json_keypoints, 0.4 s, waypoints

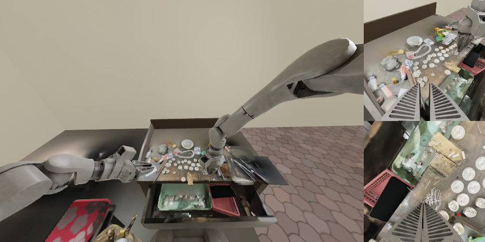R 429 -142 15, 1 -1 -100, 82 57 1, 0. L 383 203 155, 49 -51 -71, -73 -69 0, 19. Base. Camera 49 31 662, 84 0 -55, -1 -100 -2
{"right": {"points": [426.9, -141.5, 135.4, 420.4, -147.8, 15.3, 436.8, -136.4, 15.5]}, "left": {"points": [324.2, 264.9, 239.6, 368.7, 190.0, 154.7, 397.1, 217.0, 154.9]}, "base": [0.0, 0.0, 0.000]}

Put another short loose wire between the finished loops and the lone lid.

{"right": {"points": [423.2, -140.0, 137.6, 415.7, -146.2, 17.6, 432.2, -134.9, 17.7]}, "left": {"points": [324.7, 264.8, 239.7, 368.4, 189.5, 154.7, 397.6, 217.4, 154.6]}, "base": [0.0, 0.0, -0.001]}
